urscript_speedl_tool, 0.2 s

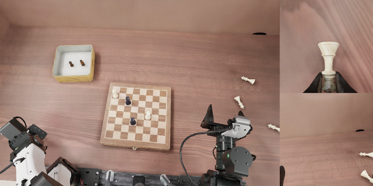R 291 621 222, 19 4 98, 98 7 -19, 96. L -446 770 167, -50 81 31, 54 1 84, 16. Camera 809, 0 90 43, 100 0 0

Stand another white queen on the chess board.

speedl(in_tool([0.000, 0.000, 0.000, 0.00, 0.00, 0.00]), a=5) # right
rq_move(1) # right
speedl(in_tool([-0.002, 0.053, -0.101, -0.01, -0.37, 0.02]), a=5) # left
rq_move(254) # left
